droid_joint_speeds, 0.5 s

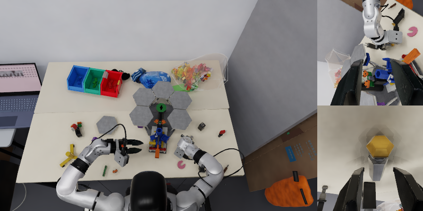R joints -68 -62 76 1 -40 1 66, 338 -206 22, 39 -29 -87, 60 80 0, 36. L joints -94 92 -78 -15 -47 -35 -44, 236 45 255, 12 -93 -35, -54 23 -81, 32. Camera -16 -21 1102, 47 -2 -88, -1 -100 1

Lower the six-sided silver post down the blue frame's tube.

[0.01, 0.02, 0.00, 0.04, 0.00, 0.00, -0.02, 1.00, 0.00, 0.00, 0.00, 0.00, 0.00, 0.00, 0.00, 0.59]
